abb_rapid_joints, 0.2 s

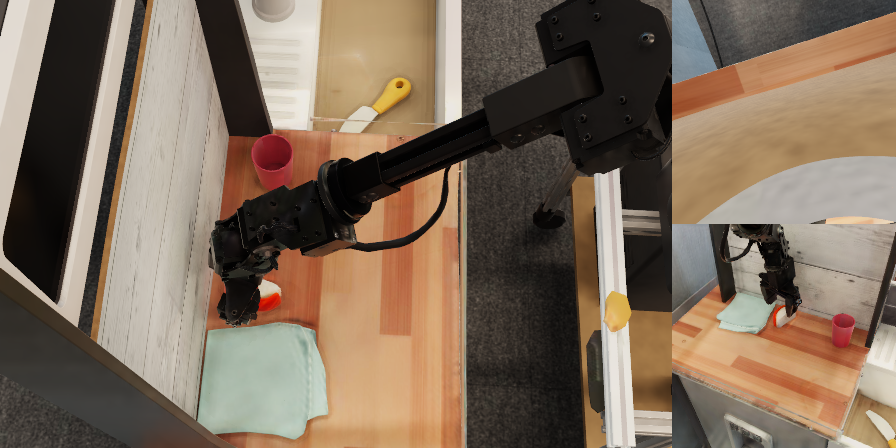R joints 14 43 -6 -5 45 32, 421 93 46, 16 -4 -99, -25 -97 0, 48. Camera 317 322 782, 4 -37 -93, -100 -10 0
MoveAbsJ [13.7,43.4,-6.1,-5.1,44.8,31.7], vmax, fine, tool0;
g_MoveTo 47.7;

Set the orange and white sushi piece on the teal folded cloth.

MoveAbsJ [13.9,43.3,-5.4,-5.3,43.5,32.2], vmax, fine, tool0;
g_MoveTo 49.6;
